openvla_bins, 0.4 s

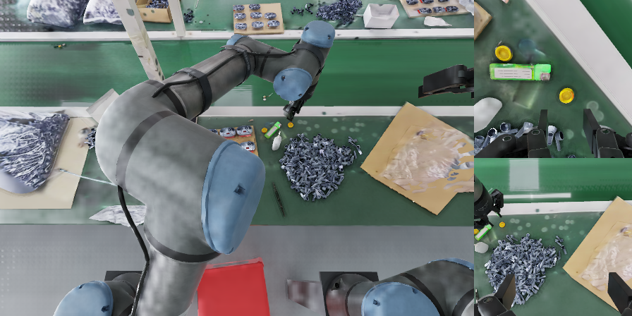R 384 -120 437, 4 -2 100, 100 2 -4, 88. L 197 -154 831, 2 44 90, 65 -69 33, 36. Camera 759, -1 -44 -90

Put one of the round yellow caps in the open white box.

128 128 128 128 128 128 255 131 136 157 128 128 128 106
